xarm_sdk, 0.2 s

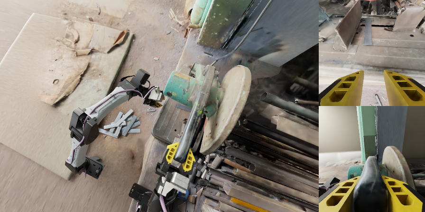R 306 -204 553, 99 0 15, 0 -100 -2, 33. L 495 -53 235, 8 -86 -51, -100 -10 1, 34. Camera 302 -130 981, 22 10 -97, 42 -91 0
right.set_servo_cartesian([306.3, -204.1, 552.7, -5.7, -81.3, -174.3])
right.set_gripper_position(296)
left.set_servo_cartesian([495.5, -52.9, 235.0, 178.8, -59.1, -83.4])
left.set_gripper_position(309)

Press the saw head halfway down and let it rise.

right.set_servo_cartesian([319.9, -203.4, 577.4, -13.3, -87.0, -166.8])
right.set_gripper_position(0)
left.set_servo_cartesian([495.5, -52.9, 235.0, 178.6, -59.1, -83.3])
left.set_gripper_position(307)
